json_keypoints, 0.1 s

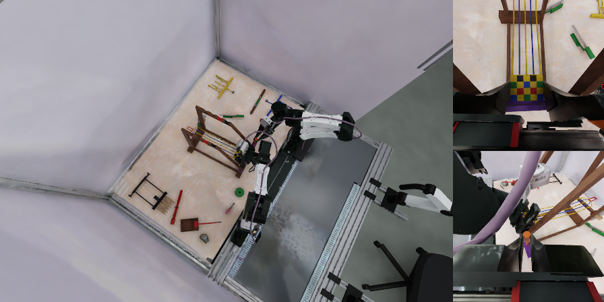R 196 -118 192, 28 94 -21, 96 -28 0, 14. L 240 -17 116, 85 2 -52, 4 -100 2, 72. Camera 128 300 1298, 15 -24 -96, -84 -54 1
{"right": {"points": [162.4, -230.8, 217.7, 179.5, -113.7, 191.9, 211.8, -123.2, 192.0]}, "left": {"points": [137.9, -19.7, 178.6, 242.0, -63.1, 116.9, 238.3, 28.9, 114.6]}}

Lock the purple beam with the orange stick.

{"right": {"points": [161.8, -230.9, 209.5, 184.7, -115.4, 184.0, 203.9, -121.0, 184.1]}, "left": {"points": [138.0, -19.7, 178.5, 241.2, -42.7, 116.4, 239.2, 8.4, 115.1]}}
